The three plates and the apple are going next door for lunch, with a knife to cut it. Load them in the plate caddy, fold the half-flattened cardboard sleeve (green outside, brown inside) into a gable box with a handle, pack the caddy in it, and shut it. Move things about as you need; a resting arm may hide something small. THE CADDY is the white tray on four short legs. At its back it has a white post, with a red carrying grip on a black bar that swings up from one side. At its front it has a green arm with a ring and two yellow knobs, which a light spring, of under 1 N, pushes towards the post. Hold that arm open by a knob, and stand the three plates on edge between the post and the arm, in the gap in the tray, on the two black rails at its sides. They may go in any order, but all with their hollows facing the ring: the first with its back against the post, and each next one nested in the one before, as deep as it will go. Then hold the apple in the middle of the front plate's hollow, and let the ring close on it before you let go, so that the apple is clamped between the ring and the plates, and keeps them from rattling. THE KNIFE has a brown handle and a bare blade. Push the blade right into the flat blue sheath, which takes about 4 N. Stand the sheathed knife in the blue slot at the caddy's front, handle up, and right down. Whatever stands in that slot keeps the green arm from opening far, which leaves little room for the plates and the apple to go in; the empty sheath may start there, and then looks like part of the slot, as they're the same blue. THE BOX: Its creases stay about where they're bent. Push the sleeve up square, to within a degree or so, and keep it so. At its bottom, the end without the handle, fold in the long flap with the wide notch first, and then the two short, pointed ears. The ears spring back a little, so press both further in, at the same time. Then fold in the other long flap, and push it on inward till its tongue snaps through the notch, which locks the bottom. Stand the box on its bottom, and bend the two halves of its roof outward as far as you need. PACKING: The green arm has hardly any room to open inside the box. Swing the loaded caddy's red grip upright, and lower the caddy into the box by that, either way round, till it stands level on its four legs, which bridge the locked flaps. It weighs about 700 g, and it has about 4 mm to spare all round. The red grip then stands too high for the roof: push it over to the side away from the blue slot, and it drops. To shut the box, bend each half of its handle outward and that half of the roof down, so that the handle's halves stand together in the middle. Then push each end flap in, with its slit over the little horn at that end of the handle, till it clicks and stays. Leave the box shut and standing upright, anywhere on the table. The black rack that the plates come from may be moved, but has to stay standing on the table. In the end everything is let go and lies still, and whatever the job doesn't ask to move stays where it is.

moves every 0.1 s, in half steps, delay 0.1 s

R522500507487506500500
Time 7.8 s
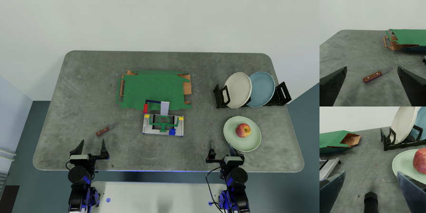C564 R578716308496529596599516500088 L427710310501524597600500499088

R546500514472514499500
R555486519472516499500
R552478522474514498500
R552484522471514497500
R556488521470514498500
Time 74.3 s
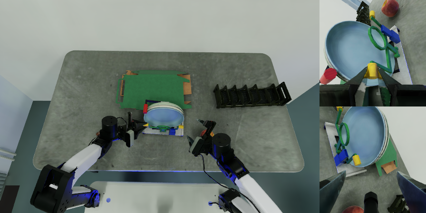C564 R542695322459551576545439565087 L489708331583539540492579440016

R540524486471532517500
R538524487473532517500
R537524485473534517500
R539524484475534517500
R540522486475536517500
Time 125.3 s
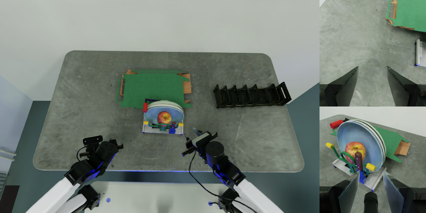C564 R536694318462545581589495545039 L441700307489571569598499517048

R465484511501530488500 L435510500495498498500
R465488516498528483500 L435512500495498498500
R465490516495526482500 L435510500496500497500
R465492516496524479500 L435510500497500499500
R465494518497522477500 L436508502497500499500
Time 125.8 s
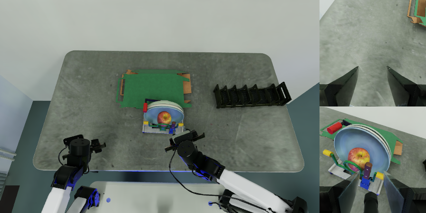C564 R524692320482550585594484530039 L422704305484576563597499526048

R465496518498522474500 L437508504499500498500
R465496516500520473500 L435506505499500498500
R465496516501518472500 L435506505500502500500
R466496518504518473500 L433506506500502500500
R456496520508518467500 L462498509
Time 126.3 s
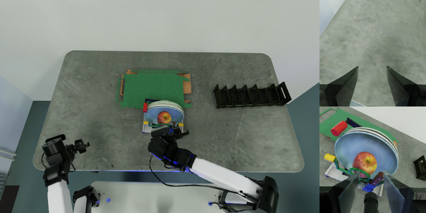C564 R513691323502554584592466519039 L404708304481580558594498533048

R446494521511518460500 L489490510504506503500
R469496514508512471500 L503488510506506503500
R473496514512510471500 L502490508505504502500
R457488522518510466500 L501492506
R467494515515508472500 L501492506
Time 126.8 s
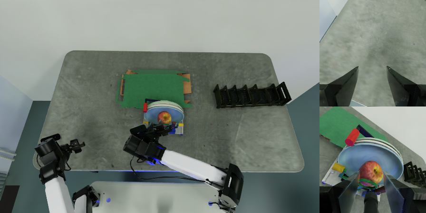C564 R498690328522545586582443509039 L401709304482580557595499532048

R476496510513506473500 L504492507
R472486515517504476500 L503492505
R464492514517504473500 L501490506
R481498507511502478500 L501492506
R489494508513502482500 L501492506
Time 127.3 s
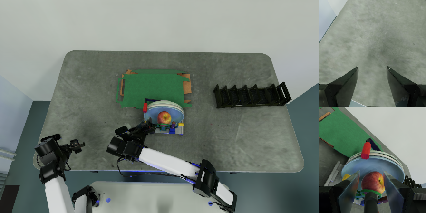C564 R491690329530535589571430504039 L401708304482580557595499532048

R485490510514502484500 L501492506
R482494509511502483500 L503492505
R486498507510500484500 L504490507
R490496507511502486500 L502492508
R488494506511502486500 L501492506
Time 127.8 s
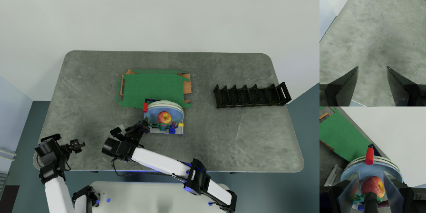C564 R486689331532527591565424500039 L401709304482580557595499532048

R487496505511500486500 L501490506
R489498506509500486500 L501490506
R494496505509500491500 L501490506
R499496503505502493500 L501490506
R501498502506502495500 L501492506
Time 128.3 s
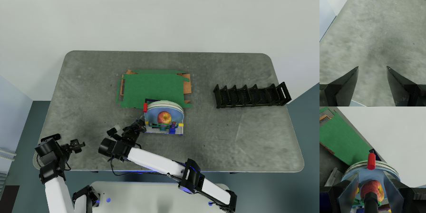C564 R483689332533523591561421498039 L401709304482580557595499532048

R503498501504502495500 L501490506
R501500502504500495500 L503490505
R501500502504500495500 L503492505
R501498502504500495500 L501492506
R501494502505502497500 L501492506
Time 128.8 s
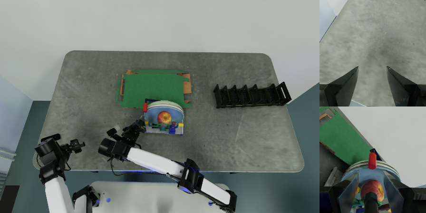C564 R483690332534523591560420498039 L401708304482580557595499532048

R503494501505502497500 L503492505
R503496501505502497500 L503492505
R501500502504500495500 L501492506
R501500502504500495500 L501492506
R501498502504500495500 L503492505
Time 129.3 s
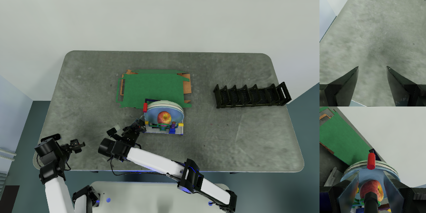C564 R484690332534523591560420498039 L401708304482580557595499532048

R501492502505502497500 L503492505
R501494502505502497500 L501492506
R503496501505502497500 L501492506
R501502502504500495500 L503492505
R501500502504500495500 L501492506
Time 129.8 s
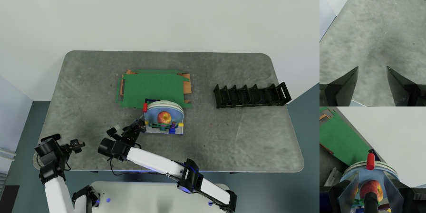C564 R484689332534523591560420498039 L401708304482580557595499532048

R501498502504500495500 L501492506
R503492501505500497500 L503492505
R503494501505502497500 L503492505
R501494502505502497500 L503492505
R501496502504502495500 L501492506
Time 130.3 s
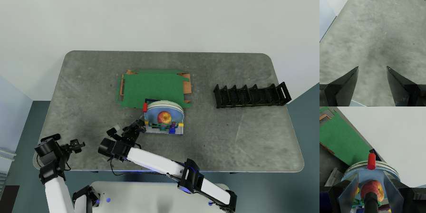C564 R484689332534523591561421498039 L401708304482580557595499532048

R501500502504500495500 L501492506
R501500502504500495500 L501494506
R501498502505500497500 L501494506
R503492501505502497500 L500494504
R503492501505502497500 L500494504
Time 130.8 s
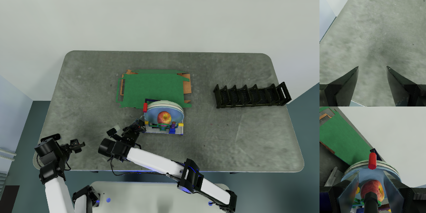C564 R483690332534523591560420498039 L401708305482580558595499531048

R503496501504500495500 L502494504
R501502502504500495500 L502494504
R501496502505500497500 L502494504
R502492504505502497500 L500494504
R501492502505502497500 L500494504
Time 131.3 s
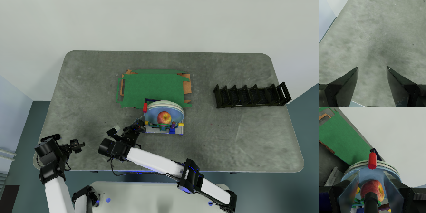C564 R483690332534523591560420498039 L401708305482580558595499531048

R503496501504502495500 L502494504
R503502501504500495500 L502494504
R501500502504500495500 L500494504
R499496503505500497500 L500494504
R501492502505502497500 L500494504
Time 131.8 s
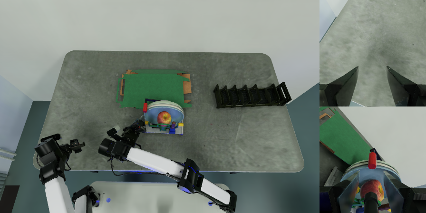C564 R484690332534523591560420498039 L401708305482580558595499531048

R501492502 L502494504
R503496501505500497500 L502494504
R501502502504500495500 L500494504
L500494504
R501492502 L500494504
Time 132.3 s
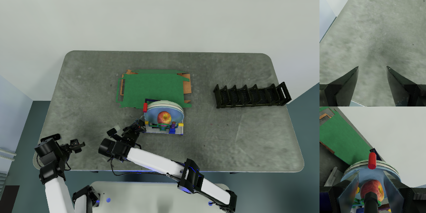C564 R484690332534523591560420498039 L401708305482580558595499531048

R503496501504502495500 L500494504
R501496502504502495500 L500494504
R501500502504500495500 L502494504
R501502502504500495500 L502494504
R501498502 L500494504
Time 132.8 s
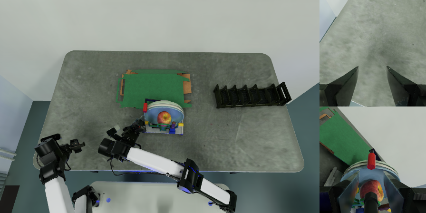C564 R483690332534523591560420498039 L401708305482580558595499531048

R504492503 L500496504
R503492501 L500496504
R510498520505502497500 L502494504
R517506536505504497500 L501496502
R520508548506504499500 L501496502
R521508550504504500500 L501496502
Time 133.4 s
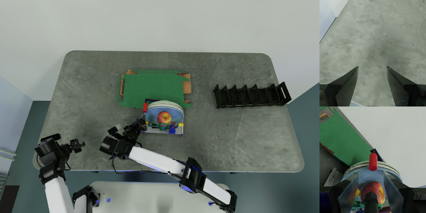C564 R486692336535522591559419497039 L401708305482579558595499531048

R520508551505504502500 L502496504
R515510546 L502496504
R509506531504502498481 L501496502
R505498513504502498481 L499496503
R500496500504502498490 L499496503
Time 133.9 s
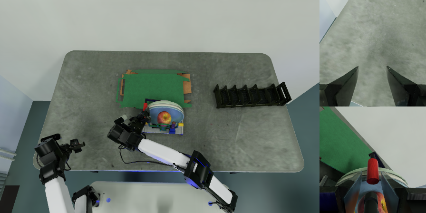C564 R489694345536521591560420495026 L401708305482579558595499531048

L502496504
L502496504
L501496502
R504480500503502514500 L499496503
R511462499503502528500 L499496503
R518450500504502538500 L501496502
R523446501506502542500 L501496502
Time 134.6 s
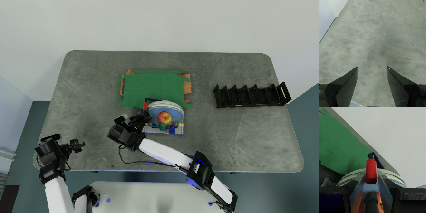C564 R490689344533525591570429494021 L401708305482579558595499531048

R530456502505502540500 L502496504
R532462501504502538500 L501496502
R535462502503502541500 L499496503
R537464501503502541500 L501496502
R541470501503500541500 L501496502
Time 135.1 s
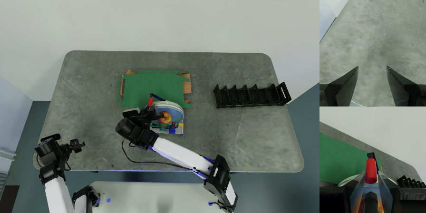C564 R497680344525531592587452492021 L401708305482579558595499531048

R543474500505500540500 L502496504
R526484502505502527500 L501496502
R523488501503502523500 L499496503
R527494500501500524500 L501496502
R532488501502500526500 L501496502
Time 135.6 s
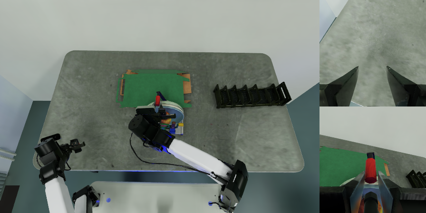C564 R505676343517535592596475492021 L401708305482579558595499531048

R520488503505502518500 L501496502
R514496502502502512500 L502496504
R515500499502500512500 L501496502
R521496501503500514500 L501496502
R519492501503502514500 L501496502
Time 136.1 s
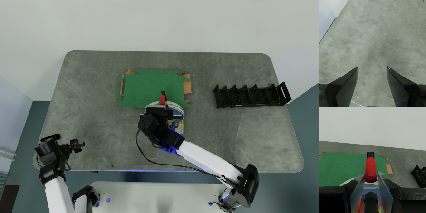C564 R510675343513536592599488491021 L401708305482579558595499531048

R519494501502502512500 L501496502
R518498500500500513500 L501496502
R513498502501500511500 L501496502
R505496502501500506479 L501496502
R503498501501500502479
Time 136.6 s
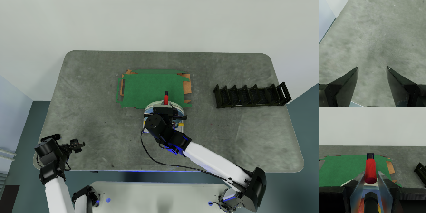C564 R513675343510536593600497491018 L401708305482579558595499531048

R504498500500502500483
R504498500500502500483
R504498500500502500483
R504498500
R504498500
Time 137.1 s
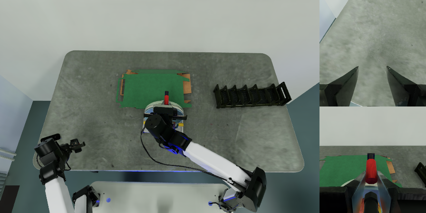C564 R513675343510537593600497491018 L401707305482579559595499530048

R504498500
R504498500
R503498501
R503498501
R503498501
hold
R504498503
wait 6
R502456487506500499490
R501414472512500498490
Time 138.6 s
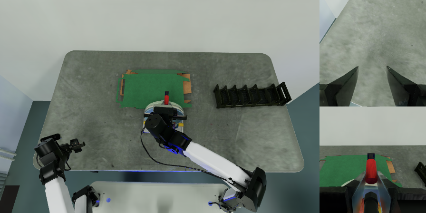C564 R513675342510538592600496491018 L401707305482579559595499530048

R507386458516502501490
R515362451525506509490
R551390464524512512490
R576430476517514511490
R586462483510512506490
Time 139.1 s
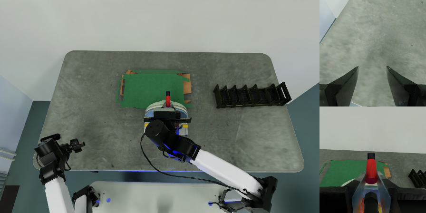C564 R515660333508533594600494494018 L401707305482579559595499531048

R586470483509512504490
R584468483511510508490
R582464484510510511490
R581466487510510511490
R575468488511508512490
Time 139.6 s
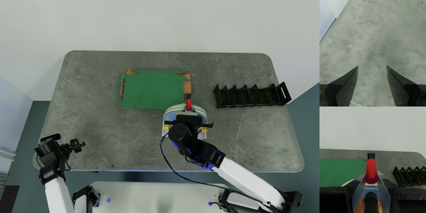C564 R535659329515533593599491487018 L401707305482579559595499530048

R573470489511508512490
R575470493512510510490
R579470495512510510490
R572472496512510510490
R571470497512510510490
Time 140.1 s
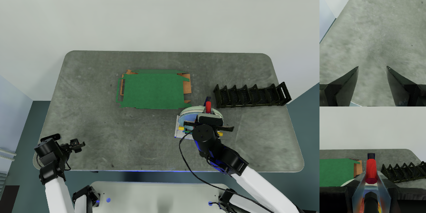C564 R555659327521534592598492480018 L401707305482579559595499530048

R572470496512510510490
R571470497514508509490
R571472497514508509490
R572470499514508509490
R567466499516508510490
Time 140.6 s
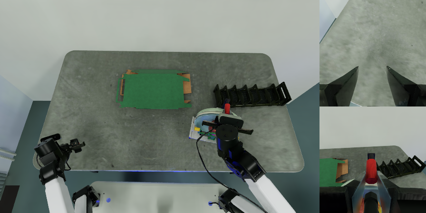C564 R572661325528536589596492473018 L401707305482579559595499530048

R566464497518508509490
R566464497517506507490
R560460498519506506490
R560460494521506505490
R562460493521506505490
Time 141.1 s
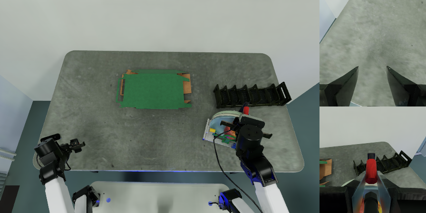C564 R592663322537539585593492463018 L401707305482579559595499530048

R564458494522506504490
R536454499523502501490
R535452498522502500490
R547452496525504500490
R562454490524508499490
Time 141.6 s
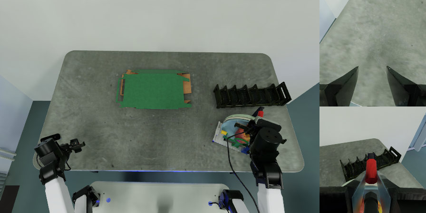C564 R606665319543541581589495455018 L401707305482579559595499530048

R564454489524508494490
R562452490524508494490
R557450493523506492490
R540464499525502492490
R521482510524494490490
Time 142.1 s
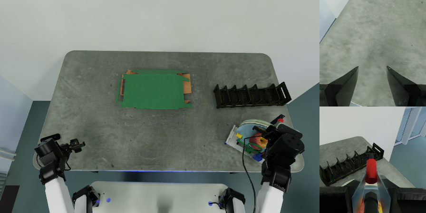C564 R623669312554542573582496442017 L401707305482579559595499530048

R503496514520492492490
R495496516520492492490
R493492517519492493490
R493504517512492496490
R491502514508492498490
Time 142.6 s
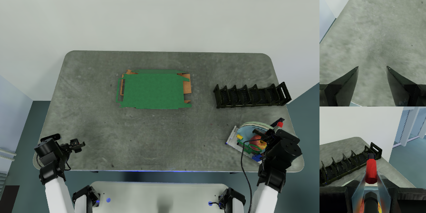C564 R625675312554538575582497443018 L401707305482579559595499530048

R489502510505492502490
R489502508504492503527
R489502508504492503527
R489502508503492501521
R489500508503494501500
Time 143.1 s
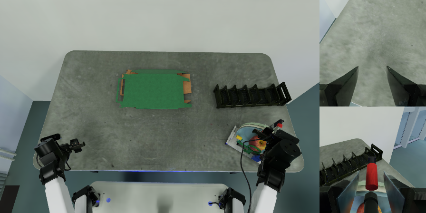C564 R625675313554537576582497443043 L401707305482579559595499530048

R489500508503494501500
R490500507503494501500
R491500505503494501500
R491500505503494501500
R489498506504494503500
R475488482504494503500
R458478459503494501500
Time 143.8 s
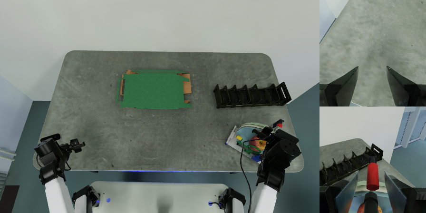C564 R624675312553537576582497443043 L401707305482579559595499530048

R455476453503494501500
R446482465503494501500
R438490476502494504500
R446492483
R455496492
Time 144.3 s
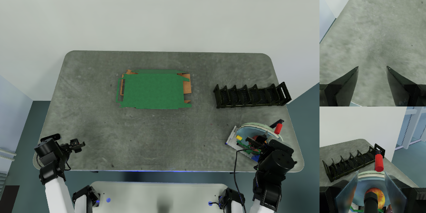C564 R612670303552536578584497445043 L401707305482579559595499530048

R460500501
R466498504
R472496503
R477498503
R479498504
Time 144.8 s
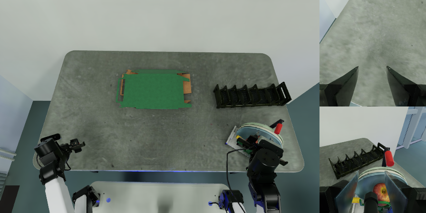C564 R605670304552536577584496445043 L401707305482579559595499530048

R479500504
R479500504
R479500504
R483498502
R489500501
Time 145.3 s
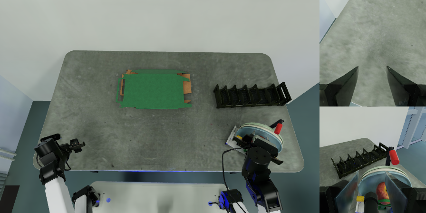C564 R602670304553536577583496445043 L401707305482579559595499530048

R494500501
R492500502
R492500502
R492500502
R494500501
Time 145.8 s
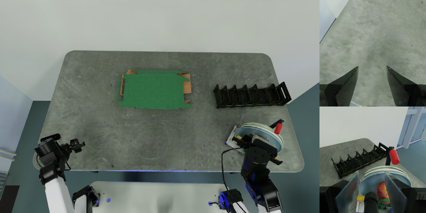C564 R602669304553536577583497444043 L401707305482579559595499530048

R494500501
R492500502
R492500502
R492500502
R492500502
R492500502
R493500504
R479512516490486494500
R464522530479476486500
R454526537472470481500
R454526537470470482500
R454528537470470482500
R454530537470468482500
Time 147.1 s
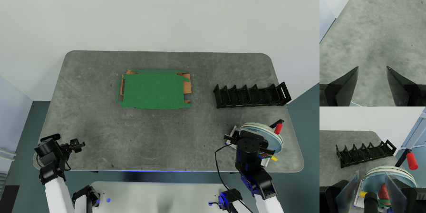C564 R594675312546545576588473462043 L401707305482579559595499530048

R453528536470466482500
R451526537471466483500
R451528537471466483500
R450530535471466483500
R450530535472464485500
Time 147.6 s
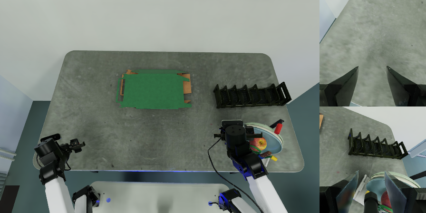C564 R585681322538557573587452491043 L401707305482579559595499530048

R450528535473462487500
R449528536473462487500
R449528536473462487500
R449530536473462487500
R450530535474462489500
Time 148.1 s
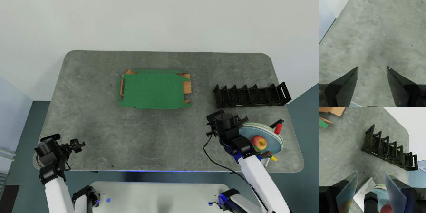C564 R577687330530567568579443521043 L401707305482579559595499530048

R448532534475460491500
R448532534475460491500
R446530535473458491500
R446530535473458491505
R447532532474458493500
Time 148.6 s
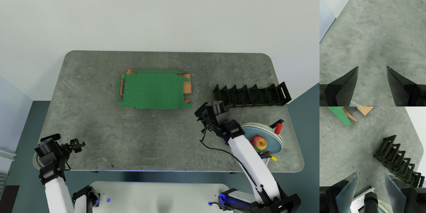C564 R566695341520579559560443556046 L401707305482579559595499530048

R448534529474458493500
R446534530474458493500
R446534530475456495500
R446534530473456496500
R445534529473456496500
